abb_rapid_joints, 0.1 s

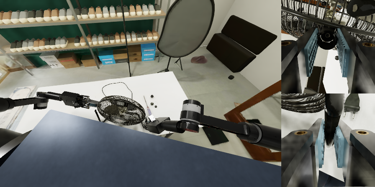R joints -28 63 -112 49 60 45, 315 28 94, 22 45 -87, 72 -68 -16, 10. L joints 52 2 -77 1 -90 39, 338 364 178, 10 -98 -15, -24 12 -96, 21. Torso joints 324. Base. Head 13 54. Camera 108 13 728, 56 13 -82, 23 -97 0
T_ROB_R: MoveAbsJ [-28.0,63.4,-112.1,49.2,60.4,45.4], vmax, fine, tool0;
T_ROB_R: g_MoveTo 9.5;
T_ROB_L: MoveAbsJ [51.9,2.4,-77.4,0.9,-90.3,38.5], vmax, fine, tool0;
T_ROB_L: g_MoveTo 21.4;
Set_torso [324.1];
Set_base [0.0,0.0,0.0];
Set_head [13.2,54.4];

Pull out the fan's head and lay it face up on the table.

T_ROB_R: g_MoveTo 0.0;
T_ROB_L: MoveAbsJ [51.8,2.1,-77.6,0.9,-90.1,38.4], vmax, fine, tool0;
T_ROB_L: g_MoveTo 0.0;
